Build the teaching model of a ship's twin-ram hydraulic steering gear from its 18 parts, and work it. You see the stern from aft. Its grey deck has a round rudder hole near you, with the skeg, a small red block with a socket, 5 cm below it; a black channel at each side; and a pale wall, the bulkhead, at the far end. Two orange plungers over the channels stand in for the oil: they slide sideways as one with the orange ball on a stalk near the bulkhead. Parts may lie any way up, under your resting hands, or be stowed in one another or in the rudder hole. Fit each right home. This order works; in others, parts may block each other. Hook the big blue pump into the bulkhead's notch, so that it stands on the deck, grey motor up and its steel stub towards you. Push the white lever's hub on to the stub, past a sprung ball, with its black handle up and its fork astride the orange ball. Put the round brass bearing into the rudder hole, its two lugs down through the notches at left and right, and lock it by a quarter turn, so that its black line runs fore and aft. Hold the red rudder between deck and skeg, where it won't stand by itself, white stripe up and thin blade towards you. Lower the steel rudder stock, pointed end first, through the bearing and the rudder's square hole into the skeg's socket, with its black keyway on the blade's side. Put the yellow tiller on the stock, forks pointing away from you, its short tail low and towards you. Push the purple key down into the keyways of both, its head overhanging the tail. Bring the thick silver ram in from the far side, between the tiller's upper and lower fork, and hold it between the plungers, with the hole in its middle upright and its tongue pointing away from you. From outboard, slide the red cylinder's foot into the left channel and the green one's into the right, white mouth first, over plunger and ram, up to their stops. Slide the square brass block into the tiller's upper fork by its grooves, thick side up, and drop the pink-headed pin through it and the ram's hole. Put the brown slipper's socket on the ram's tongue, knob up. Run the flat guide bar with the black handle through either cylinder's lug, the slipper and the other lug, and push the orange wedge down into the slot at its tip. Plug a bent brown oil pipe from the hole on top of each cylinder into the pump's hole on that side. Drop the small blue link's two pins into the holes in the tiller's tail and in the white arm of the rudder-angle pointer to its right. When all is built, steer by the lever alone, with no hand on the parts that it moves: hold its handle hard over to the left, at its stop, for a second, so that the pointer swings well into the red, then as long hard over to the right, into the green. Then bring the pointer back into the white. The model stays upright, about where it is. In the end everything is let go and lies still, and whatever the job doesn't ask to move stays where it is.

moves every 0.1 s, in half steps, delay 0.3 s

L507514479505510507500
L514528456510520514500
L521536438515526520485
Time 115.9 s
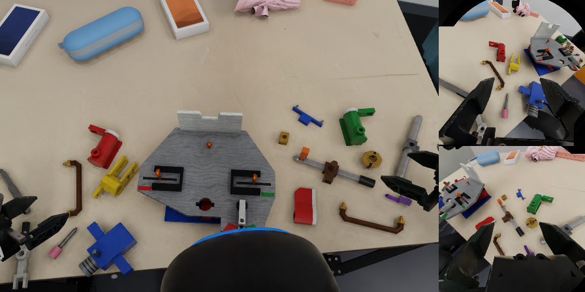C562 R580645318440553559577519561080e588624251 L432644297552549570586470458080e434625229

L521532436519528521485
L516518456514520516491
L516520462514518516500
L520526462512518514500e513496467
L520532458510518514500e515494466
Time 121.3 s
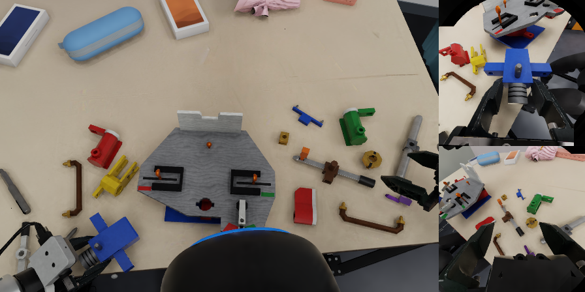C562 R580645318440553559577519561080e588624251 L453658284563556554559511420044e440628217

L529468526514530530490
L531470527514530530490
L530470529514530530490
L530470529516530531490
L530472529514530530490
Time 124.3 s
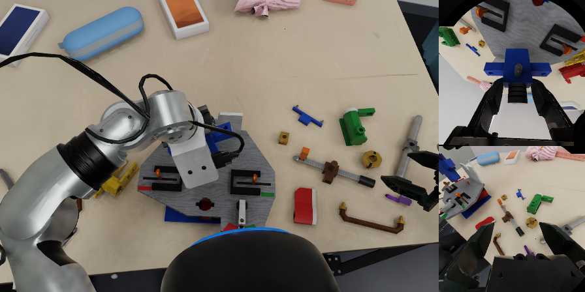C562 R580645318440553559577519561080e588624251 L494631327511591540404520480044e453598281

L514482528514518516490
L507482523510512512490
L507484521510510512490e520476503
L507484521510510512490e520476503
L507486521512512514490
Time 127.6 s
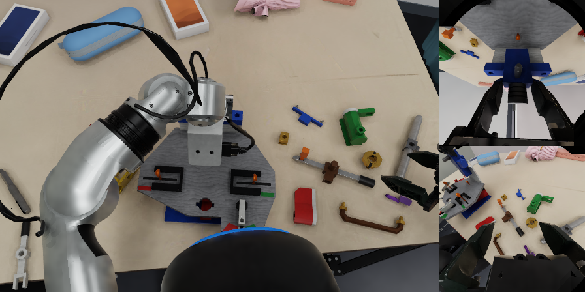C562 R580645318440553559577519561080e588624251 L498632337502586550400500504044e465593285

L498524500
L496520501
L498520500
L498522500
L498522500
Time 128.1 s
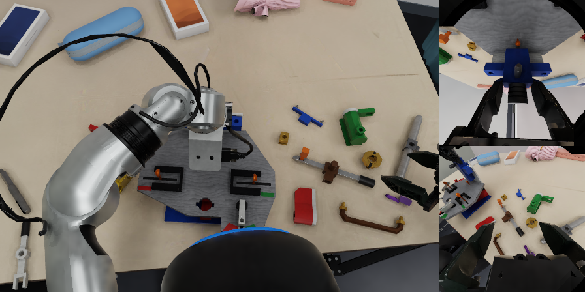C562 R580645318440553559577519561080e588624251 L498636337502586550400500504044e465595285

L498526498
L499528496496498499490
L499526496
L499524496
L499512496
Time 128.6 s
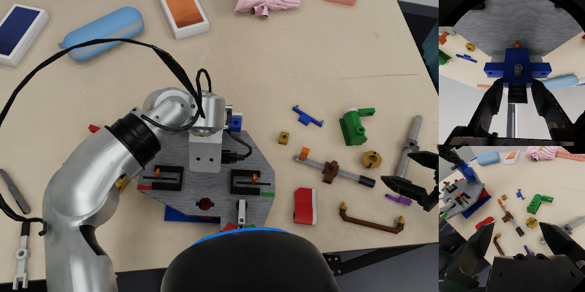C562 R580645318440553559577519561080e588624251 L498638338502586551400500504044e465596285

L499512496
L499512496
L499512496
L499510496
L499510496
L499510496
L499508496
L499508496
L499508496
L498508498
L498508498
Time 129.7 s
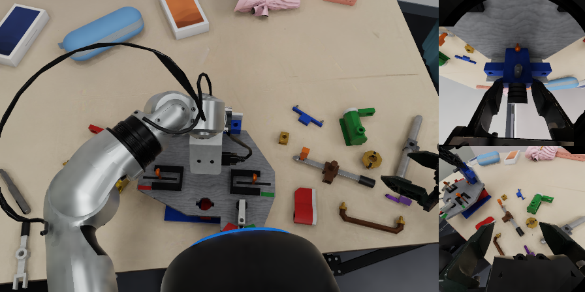C562 R580645318440553559577519561080e588624251 L498640338502586551400500503044e464597285

L499508496
L499508496
L499508496
L498508498
L500504498498500500519
L502500500500500500519
L502500498500500500517
L504488503
L503468490
L503448478
L495446467501490496500
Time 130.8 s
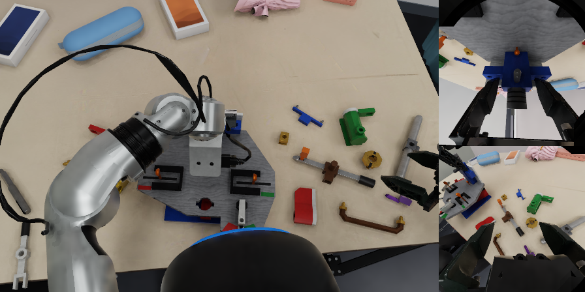C562 R580645318440553559577519561080e588624251 L497641337501587549400500503061e464597285

L489454462497482493500
L477474462493470491500
L471488461491462491500
L465496465491456491500
L462496468491456493500e474482484
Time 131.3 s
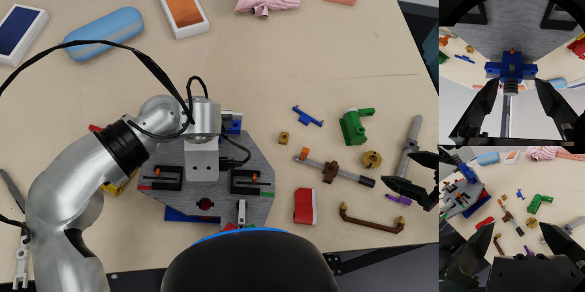C562 R580645318440553559577519561080e588624251 L494635332498588548400500495062e460595284

L459496474493454493500e476476484
L455502475491454495500
L457506478491454493500
L456504480493454493500
L456504482495454493500e484482486
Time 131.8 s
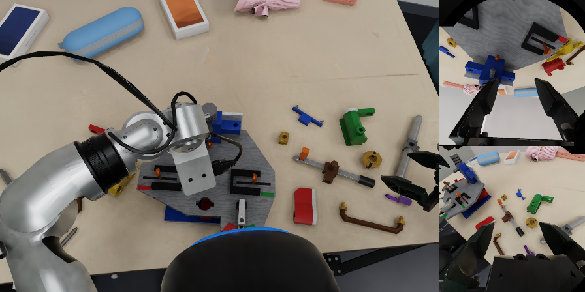C562 R580645318440553559577519561080e588624251 L485636325487591538407503463062e453594280

L456504484495454493500e486478486
L456506484495452493495
L456510484495452493495
L456508484497452495493
L456508484497452495500
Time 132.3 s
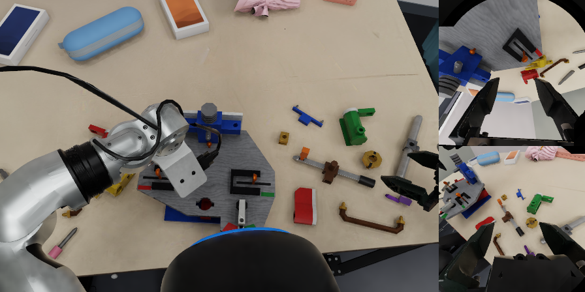C562 R580645318440553559577519561080e588624251 L473640319479595525428502431060e449593277

L458508484497452495492e494482489
L456508484499452496494e494478489
L456510484499452496492
L456514482497452495495
L458512484499452496492
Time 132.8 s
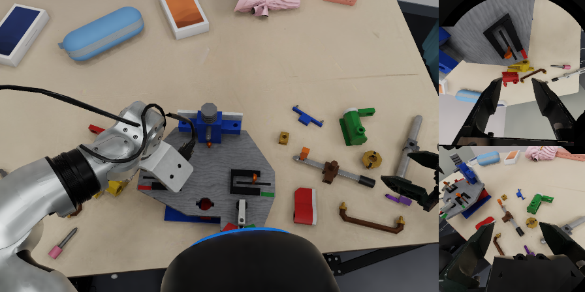C562 R580645318440553559577519561080e588624251 L464643315474596513456500410049e446593275

L456510484501452496494
L456510484500452498492e493492491
L458508484500452498495e495490491
L458510482500450498494
L458510482500450498500
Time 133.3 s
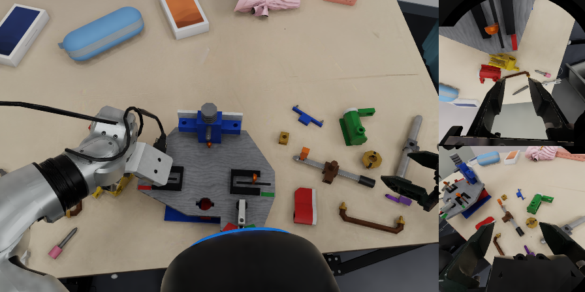C562 R580645318440553559577519561080e588624251 L454647311474597501490498401037e444592273

L458510482502452498500
L460510482502452498500
L460508480502452498500
L462508480502452498500
L462506482504450499500
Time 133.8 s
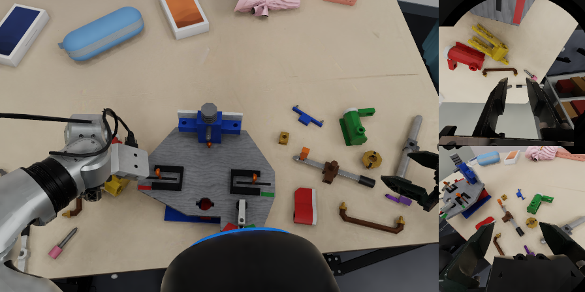C562 R580645318440553559577519561080e588624251 L445651305476597490525496403032e442593271

L462508482504450499500e495498493
L462508482504450501500e495498493
L463508476500452500500
L461508476502452500500
L461508476502450500500
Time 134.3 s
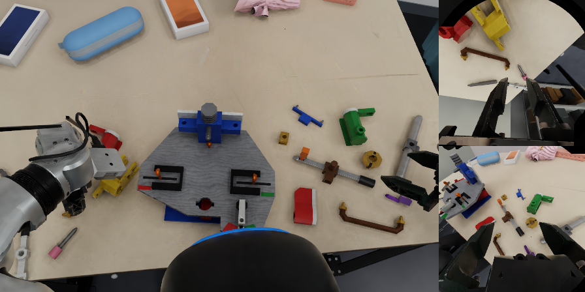C562 R580645318440553559577519561080e588624251 L436654300482597482557495418032e440595269

L463508478504450501500
L466508481504452501500
L465506479504452501500
L465506479504452501500
L465506477504450501500
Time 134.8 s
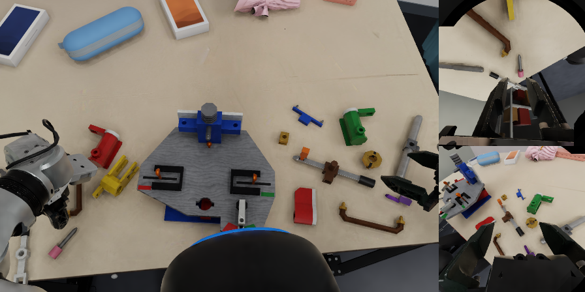C562 R580645318440553559577519561080e588624251 L428658293488596475582495443032e438597268

L465508477504450501500
L465506475504450503500
L465506475504450503500
L469506475504454503500
L473504480504460503500
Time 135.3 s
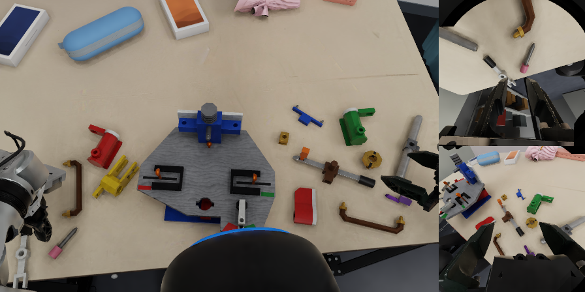C562 R580645318440553559577519561080e588624251 L421661287497596472597496475032e437600266

L476502484504466503500
L483498491504478503500
L487500492502482500500
L489500492502484500500
L484500488502482502500
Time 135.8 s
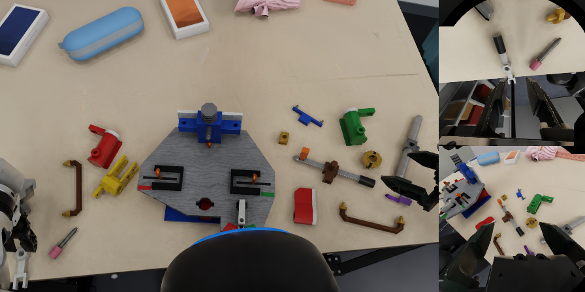C562 R580645318440553559577519561080e588624251 L416663282502596473600498501032e436603265

L487500490502482502500
L485500490502480502500
L487500490502484502500
L491498495502490500500
L496496499
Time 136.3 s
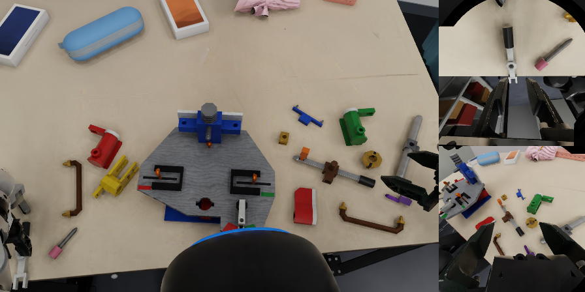C562 R580645318440553559577519561080e588624251 L414664280505596473599499513032e436604265

L494496499
L496496499
L496496499
L496496499
L496496499
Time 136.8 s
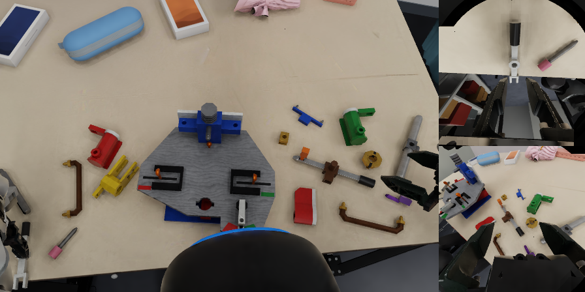C562 R580645318440553559577519561080e588624251 L413664279506596474598498518032e436605264

L498498502
hold
hold
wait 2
L499514496
L499524494500502502500
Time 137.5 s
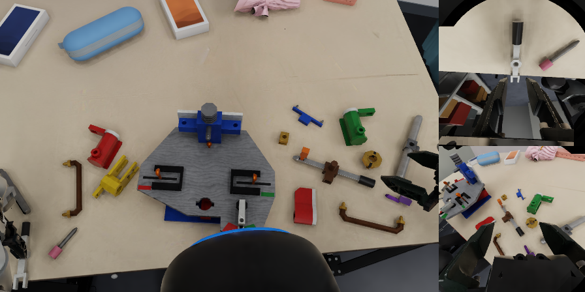C562 R580645318440553559577519561080e588624251 L413663279506596474598499518032e436605264

L501530492
L504520499
L504516499
L503516496
L503518494
L505518495
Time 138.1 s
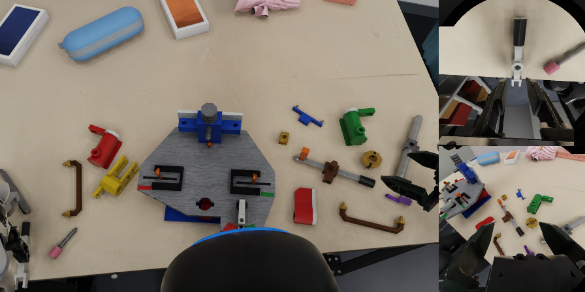C562 R580645318440553559577519561080e588624251 L413667278505597474599500517032e435607264

L505518495
L503518494
L503514496498500498469
L502508498498500498469
L501504496498500500482
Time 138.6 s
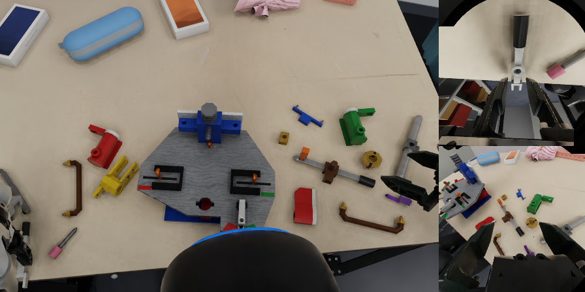C562 R580645318440553559577519561080e588624251 L413670277505597474599500517032e435608264

L499502496498500500490
L501502496498500500490
L499502496498500502490
L499502496
L501502496
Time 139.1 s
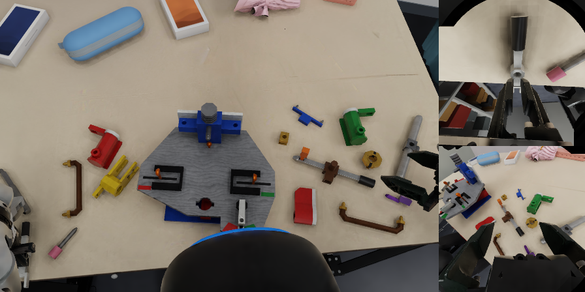C562 R580645318440553559577519561080e588624251 L413671277506597474598499517011e436609264

L501502496
L501502496
hold
hold
hold
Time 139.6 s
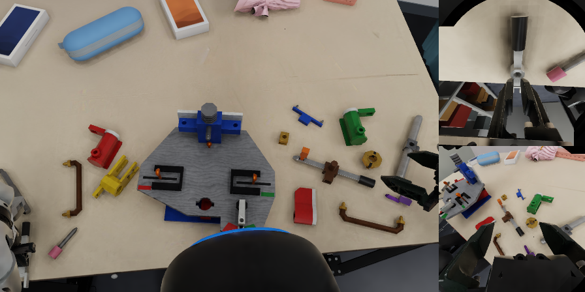C562 R580645318440553559577519561080e588624252 L413671277505596474599499517011e436609264

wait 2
R469500502501490496500 L500486498
R441500506501480492500 L500472500
R416502506502474488500 L502460502
R410502507501474490460 L509454520512506500490
R408500505501476492460 L518452529518508501490
R410500505501478492467 L530452541527512498490
R435502503501484496486 L530464541521510497490
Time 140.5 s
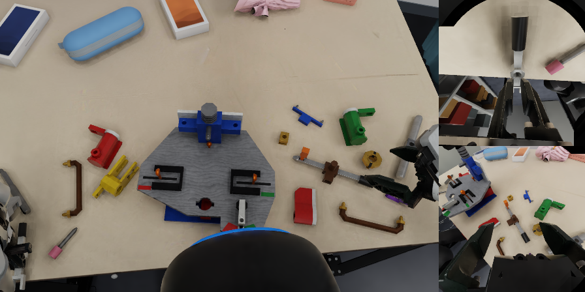C562 R568645319436556552570514571067e587624253 L413667276505596473599500517011e434606262

R435504503501486496467 L531462539523510495490
R429504504501484494471 L532460541527512496490
R413502504501480492485 L538452544531514496490
R435504501499486494500 L533462539525512496490
R435510501497486493496 L531466537525512496490
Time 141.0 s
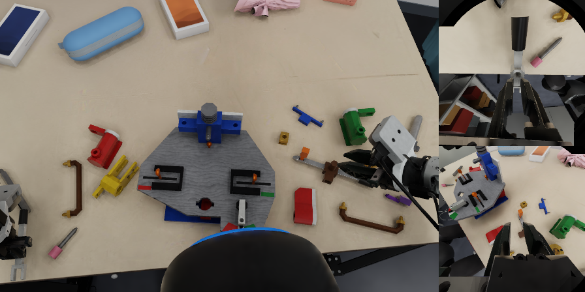C562 R553644321432558545560509580004e586625258 L417659280503599486599498511011e432600256

R429512504499484494500 L529466537529510498490
R414512506499480492500 L533462539533512497490
R439516501499486494500 L531468537527510496490e499476482
R441522502499486492500 L531470537529512496490e501474480
R435526505501484490500 L532476533527510496490
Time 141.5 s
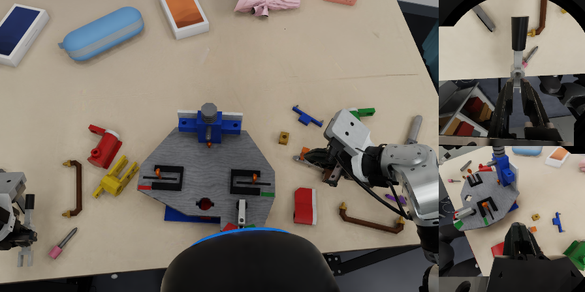C562 R536644322429561536549506587000e582627267 L422653285504600501600496504011e431597251

R420528507502478488500 L536478527529512494490
R445526504499484490500 L530478531525510496490
R457536504499486490500 L537472538533512497490
R459540506503486492500 L546470545541514498490
R467534505505488495500 L558466549549514497490
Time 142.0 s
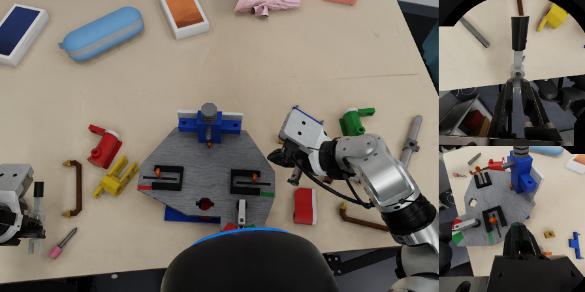C562 R522649322429565527538503593000e576628274 L427649289505599516600496497011e431593245

R483526506505494497500 L563464554553516496490
R495518505 L567464556553516496490
R495522503 L567466554553514498490
R498520500 L573466553553512498490
R500520498 L577464552553510498490
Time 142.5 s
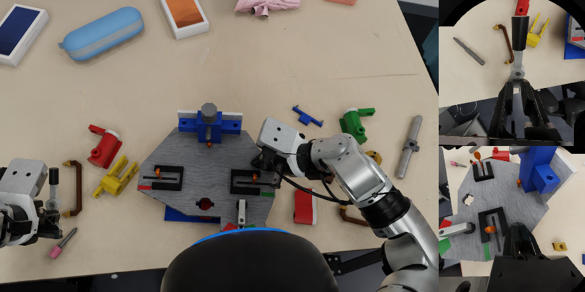C562 R518654323429567523532501595000e572630277 L435646294507592539599497489011e431590238

R503520496495502495500 L581462552551510497490
R503520496495502495500 L584460550547506497490
R503518496495502495500 L565464540537504497490
R501518496494502497500 L565464538533502497490
R501518496494502497500 L565464538533500497490
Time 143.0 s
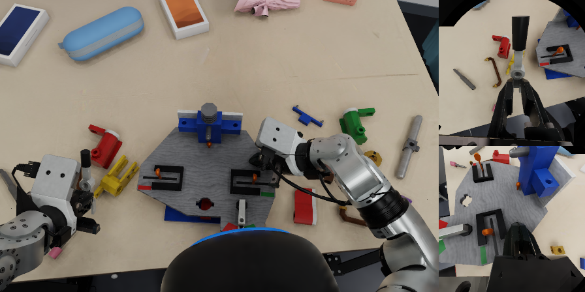C562 R517654324428565524531498595000e572630277 L449642303511574567598503482011e432589235

R501518494494502497500 L569464538531502496490
R503518494495502495500 L569464538531498498490
R503518494495502495500 L573464539531496498490
R503518494493502495500 L570462536531498496490
R503518494493502495500 L565468538531494496490
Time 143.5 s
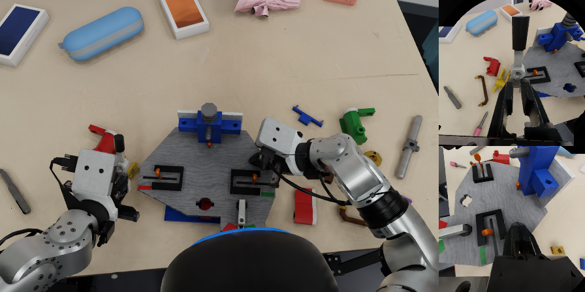C562 R517654324428565524530498595000e572630277 L463638310511559580598504483011e430594242

R503518494495502495500 L567476538533492497490
R503518494494502497500 L560484531527496496490
R503518494494502497500 L550492531527492496490
R503518494495502495500 L548500531525490496490
R503518494493502495500 L559502527523494493490e550574544
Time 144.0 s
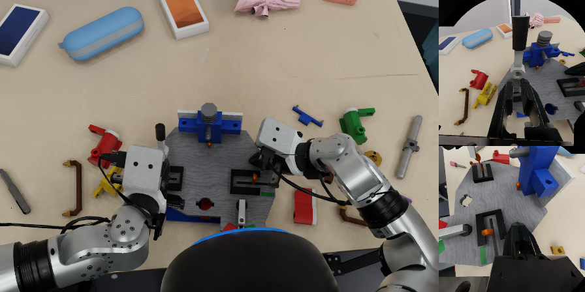C562 R517654324428565524531498595000e572630277 L480637317511545589599505486011e434608260

R503518494493502495500 L539498524523492495490e543560526
R503518494493502495500 L531492521521492497490
R503518494495502495500 L527486520521494497490
R503518494495502495500 L524490514515496496490
R503518494495502495500 L520490513515498496490
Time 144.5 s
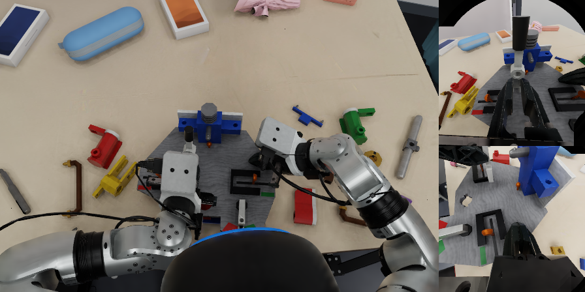C562 R517654324428565524531498595000e572630277 L489642320507536593600504492011e442620268

R503518494495502495500 L521488511513498494490
R503518494492502497500 L521486511513498494490
R503516496494502497500 L521486509511498494490
R503516496494502497500 L519486509511500495490
R501516494494502497500 L515484508511500495490e513520496
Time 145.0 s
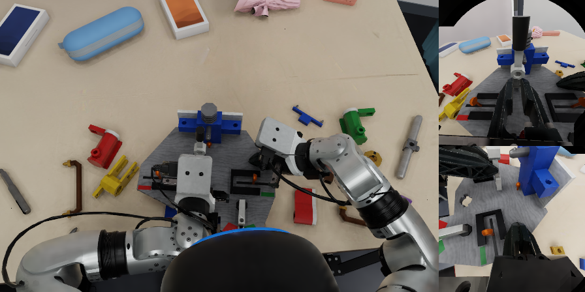C562 R517654324428565524531498595000e572630277 L493645322503531595600504495011e447626270

R501516494494502497500 L511482508509500495490e509516495
R501516494494502497500 L507480507507502495490
R503516496494502497500 L507480505507504497490
R503516496494502497500 L507480505507502495490
R503516494494502497500 L508480503507502497490
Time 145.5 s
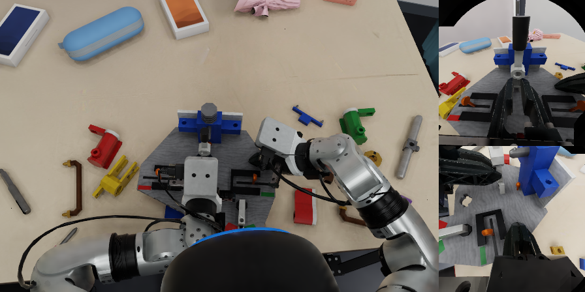C562 R517654324428565524531498595000e572630277 L495645323501528596600503498011e450629269

R501516494494502497500 L506482503505502497490
R501516494494502497500 L506486503
R503518496494502497500 L504490503
R503518496494502497500 L502496502
R503516494494502497500
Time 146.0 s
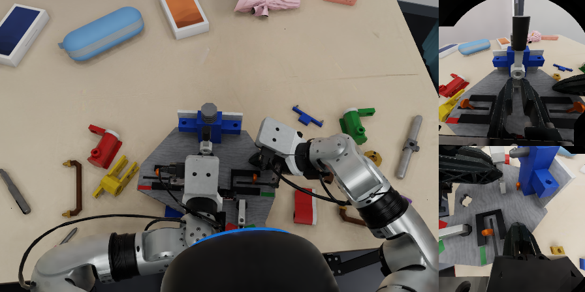C562 R517654324428565524531498595000e572630277 L496644323503527596600502497011e450629269

R501516494494502497500
R501516494494502497500
R503518494492502497500
R503516496494502497500 L504506501501502496490
R503516494494502497500 L506512503501502492490
R501516494494502497500 L504512503501502494490
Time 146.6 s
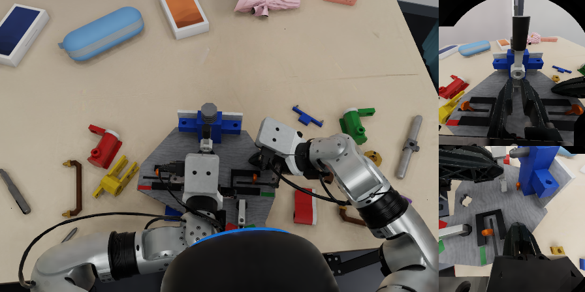C562 R517654324428565524530498595000e572630277 L496643324503526596600502496011e450629270

R501516494494502497500 L500508500
R503518494492502497500 L498504500
R503516496494502497500 L497504506
R503516494494502497500 L498504512
R501516494494502497500 L498502516
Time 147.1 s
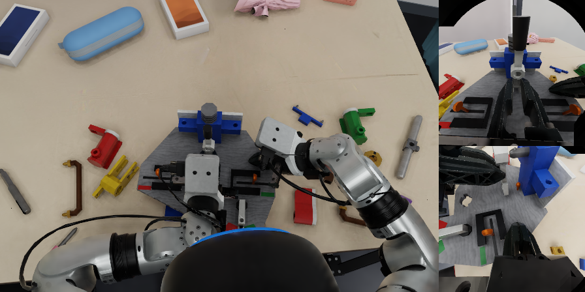C562 R517654324428565524530498595000e572630277 L497644324506526596600499495011e450630269

R501516494494502497500 L499500518
R503518494494502497500 L498500512e505508497
R503516496494502497500 L499500506e503510494
R503518496492502497500
R503518494492502497500
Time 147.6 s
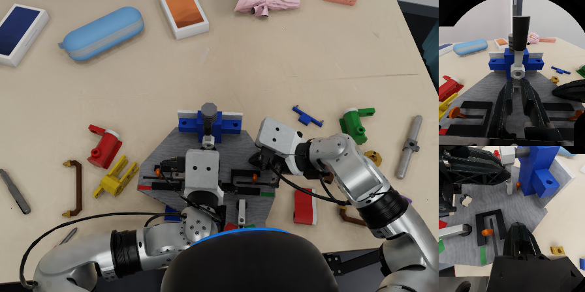C562 R517654324428565524530498595000e572630277 L497645326505526596600499495011e451630270

R501516494494502497500
R501514496494502497500
R503516496494504497500
R503516496494504497500
R503516496494502497500
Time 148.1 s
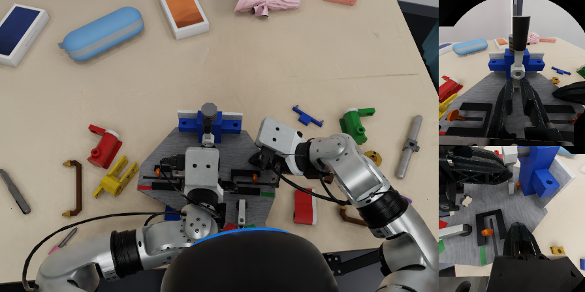C562 R517654324428565524530498595000e572630277 L497645327505526596600499495011e451631269

R503518494495502495500
R503518494494502497500
R503514496494502497500
R503516496494504497500
R503516494494502497500
R503516494494502497500 L501500508
R503518494494502497500 L502500514
R503518494494502497500 L502500514
R503516494495502495500 L500500514
R503518494495502495500 L500500516
R503516494494502497500 L502500516
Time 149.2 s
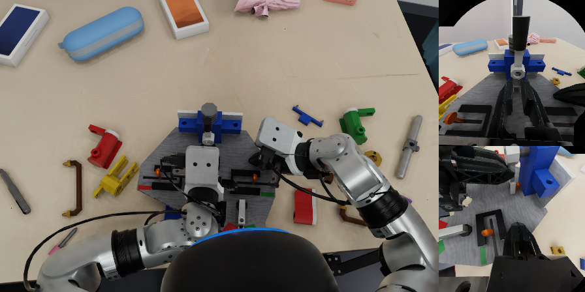C562 R517654324428565524530498595000e572630277 L497645328505525597600499495011e451631269

R503516496494502497500 L500498516500498502490
R503516496494502497500 L498496516
R503516496494502497500 L496494514
R503514496494502497500 L497496508
R503514494494502497500 L497496506
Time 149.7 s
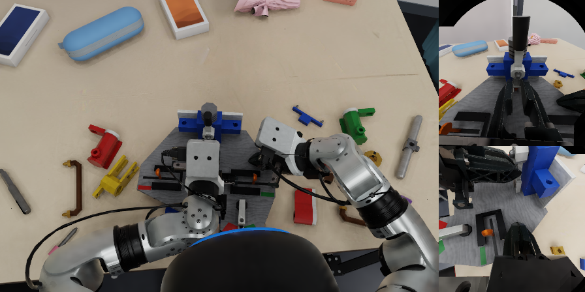C562 R517654324428565524531498595000e572630277 L497645331504525597600500495011e452630270

R501514494494502497500 L497496504
R501516494494502497500 L497496504
R503518494494502497500 L497496504
R503516496494502497500 L497496504
R503516496494502497500 L497496504
R503516494494502497500 L497496504
R501516494494502497500 L497496504
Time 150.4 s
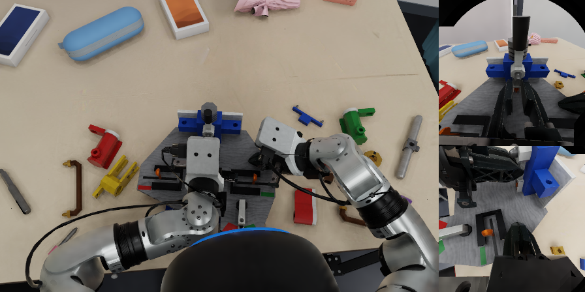C562 R517654324428565524531498595000e572630277 L497645332505526596600500495011e452630271

R503516494494502497500 L497496504
R503518494494502497500 L497496504
R503516494494502497500 L497496504
R503518494494502497500 L497496504
R507492497501496494500 L500498502500500500520
R508466501507490493500 L500500500500500500520
R520464501514480486500 L500500498500500500516
R520462503522470485500 L503508494
R524472503527462482500 L500502472
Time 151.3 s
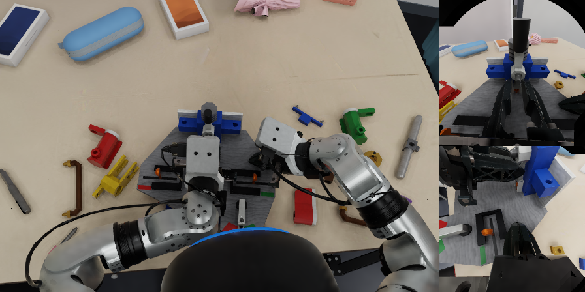C562 R518654324430568523530498595000e573629277 L497644332504525597600500496028e452630271

R526476504527462480500 L501496448
R530480504527462480514 L494490426499510494500
R532482503527464480505 L490488418500518488500
R522484503520474487500 L489492436500516488500
R521484505520474487500 L493488436503522480500e453498437
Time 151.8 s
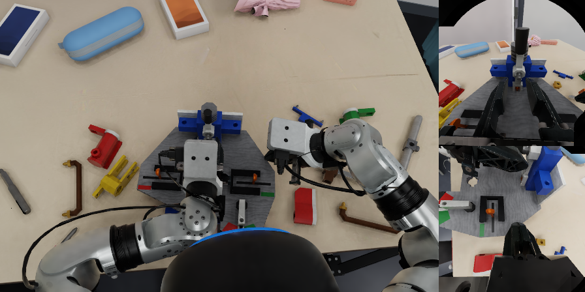C562 R525650324436574518506482598003e577622277 L496642327505525597600499495030e449629268

R526484504520472485507 L483490433503526476500e441486417
R525484506520476487508 L476488442503522478500
R528486504522472485510 L482478445506528475500
R534488505525468483506 L476482440504530470500
R546490505527464480515 L462486438505530468500
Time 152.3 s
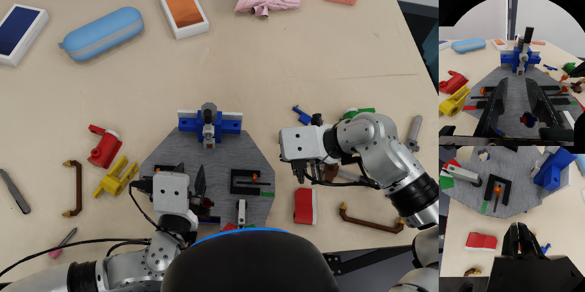C562 R531649323441579515486472595004e579619276 L490641314518523596598489484030e438626256

R548492505525462479513 L470478443507532465500
R550494503525462477521e511472494 L469482451507530467500
R552492505527464478514e511470495 L464488454503526468500
R550496503527462478518 L464496458500524470500
R546500503525462479512 L461500460498522473500
